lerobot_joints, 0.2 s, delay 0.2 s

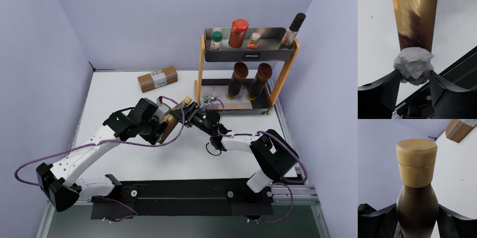R joints 38 93 38 51 -13 70, 315 34 190, 65 76 -5, 23 -25 -94, 58. L joints -43 70 69 -55 0 -1, 210 119 197, 44 -36 -82, -64 -76 -1, 49. Camera -161 19 949, 51 0 -86, 0 -100 0
{"right_j1.pos": 38.3, "right_j2.pos": 92.7, "right_j3.pos": 38.3, "right_j4.pos": 51.3, "right_j5.pos": -12.7, "right_j6.pos": 70.0, "right_grip.pos": 61, "left_j1.pos": -43.3, "left_j2.pos": 69.7, "left_j3.pos": 68.5, "left_j4.pos": -55.4, "left_j5.pos": -0.4, "left_j6.pos": -0.9, "left_grip.pos": 51}

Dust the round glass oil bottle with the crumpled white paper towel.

{"right_j1.pos": 38.1, "right_j2.pos": 92.9, "right_j3.pos": 38.4, "right_j4.pos": 52.6, "right_j5.pos": -12.4, "right_j6.pos": 69.9, "right_grip.pos": 20, "left_j1.pos": -43.3, "left_j2.pos": 85.8, "left_j3.pos": 86.2, "left_j4.pos": -62.8, "left_j5.pos": 0.1, "left_j6.pos": -0.9, "left_grip.pos": 6}
